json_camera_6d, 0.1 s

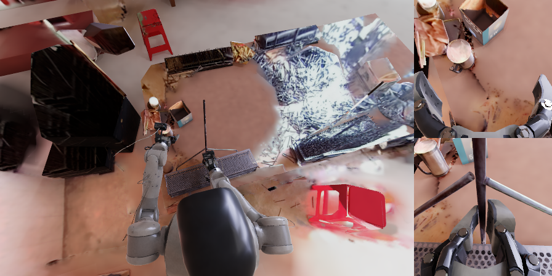R -5 98 1231, -33 -69 65, 94 -27 19, 10. L -237 -27 1178, 10 -52 85, 99 8 -7, 126. Camera 1349, -2 -38 -93
{"right": {"position": [-0.005, 0.098, 1.231], "rotation": [-0.044, -0.671, -0.740, 0.944, -0.270, 0.189], "gripper": 0.010}, "left": {"position": [-0.237, -0.027, 1.178], "rotation": [0.035, -0.847, -0.530, 0.994, 0.082, -0.067], "gripper": 0.126}}

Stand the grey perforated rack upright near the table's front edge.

{"right": {"position": [0.000, 0.106, 1.224], "rotation": [-0.034, -0.636, -0.771, 0.946, -0.269, 0.180], "gripper": 0.000}, "left": {"position": [-0.237, -0.027, 1.178], "rotation": [0.035, -0.847, -0.530, 0.994, 0.082, -0.067], "gripper": 0.126}}
